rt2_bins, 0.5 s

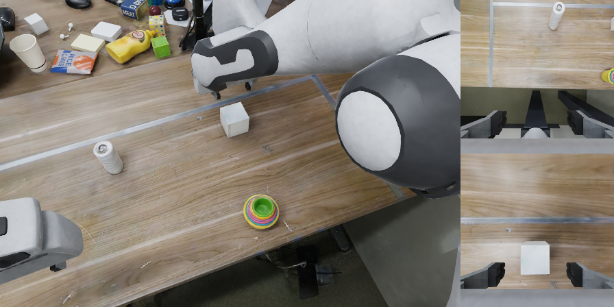R 684 -201 141, 2 -1 -100, 1 -100 1, 78. L 325 251 299, -3 -1 -100, 1 -100 1, 78. Camera 152 7 752, 49 -18 -85, -35 -94 0

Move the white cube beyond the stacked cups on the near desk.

0 128 128 127 128 128 128 0 128 128 128 128 128 128 0
